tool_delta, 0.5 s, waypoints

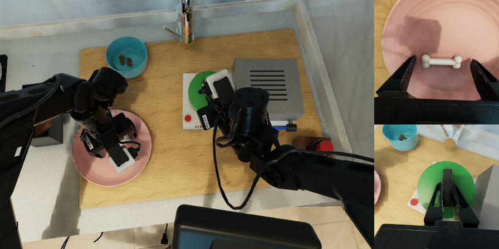R 56 564 250, -30 51 80, 91 -9 40, 14. L -178 666 158, 9 99 -13, -82 0 -57, 86. Camera 702, 0 95 30, 100 0 0

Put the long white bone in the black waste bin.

R495503514506482507486 L500500500500500500501
